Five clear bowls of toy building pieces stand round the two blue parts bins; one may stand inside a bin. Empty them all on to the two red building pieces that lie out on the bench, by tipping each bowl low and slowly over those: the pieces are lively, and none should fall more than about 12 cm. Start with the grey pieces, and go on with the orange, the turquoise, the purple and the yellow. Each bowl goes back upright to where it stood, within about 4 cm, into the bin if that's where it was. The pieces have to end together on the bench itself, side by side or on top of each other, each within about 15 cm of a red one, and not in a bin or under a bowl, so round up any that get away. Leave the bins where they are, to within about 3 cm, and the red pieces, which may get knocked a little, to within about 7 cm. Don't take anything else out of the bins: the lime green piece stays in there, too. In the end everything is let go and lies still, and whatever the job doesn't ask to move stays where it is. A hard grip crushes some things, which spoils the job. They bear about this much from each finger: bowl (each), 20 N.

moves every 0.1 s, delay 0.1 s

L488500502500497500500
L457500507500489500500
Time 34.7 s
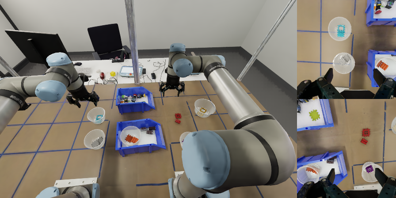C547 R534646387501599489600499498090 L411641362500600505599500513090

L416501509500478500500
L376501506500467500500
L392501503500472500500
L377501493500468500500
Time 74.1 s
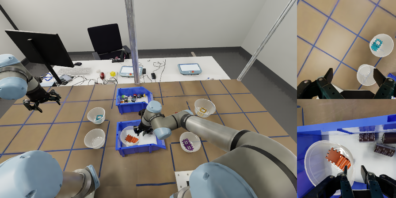C547 R484701347471596497595529512034 L357642359498600504581500558090

R493524498
R493521498
R494519499
R494518499
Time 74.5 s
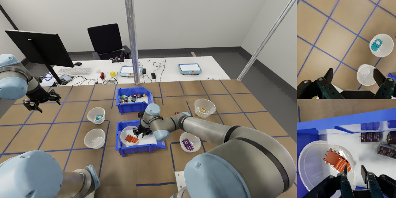C547 R482706347471596497595529512034 L357642359498600504581500558090

R495514499499500500473
R496511499499500500473
R497508499500500500473
R498506499
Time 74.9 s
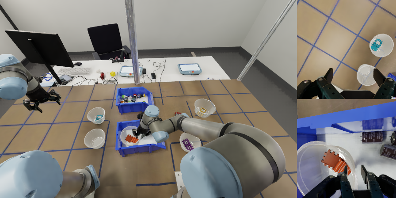C547 R481710347471596496595529512026 L357642359498600504581500558090

R498501499500500500489
R499496500
R499489500
R499483500
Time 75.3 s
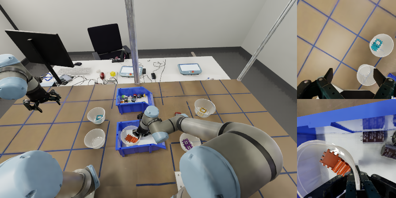C547 R481711346471596496595529512007 L357642359498600504581500558090

R499478501
R499476501
R499475501
R499475501
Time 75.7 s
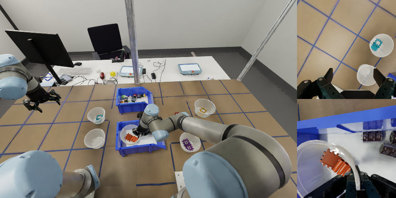C547 R481706346472596496595529512007 L357642359498600504581500558090

R499474501
R499474500
R499474500
R499474500
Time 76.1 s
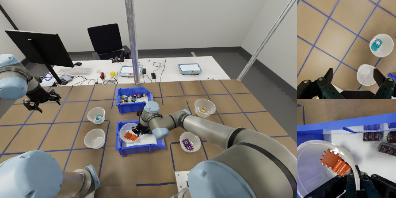C547 R481700346472596496595529512007 L357642359498600504581500558090

R499474501
R499474501
R499474501
R499474501
